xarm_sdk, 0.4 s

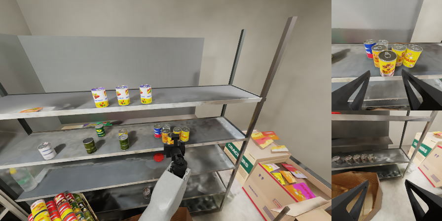R 438 -260 -422, 93 -1 -37, -1 -100 2, 89. L 692 25 77, 97 11 -19, 12 -99 1, 75. Base. Camera 148 62 582, 89 1 -46, 1 -100 0
right.set_servo_cartesian([438.2, -259.8, -422.2, 177.4, -68.2, 2.0])
right.set_gripper_position(844)
left.set_servo_cartesian([691.6, 24.8, 77.4, 176.3, -78.8, 10.3])
left.set_gripper_position(706)
base.move(0.0, 0.0, 0.0)

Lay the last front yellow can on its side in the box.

right.set_servo_cartesian([438.3, -259.8, -422.0, 177.4, -68.1, 2.0])
left.set_servo_cartesian([690.5, 23.5, 74.3, 176.6, -78.7, 9.8])
left.set_gripper_position(722)
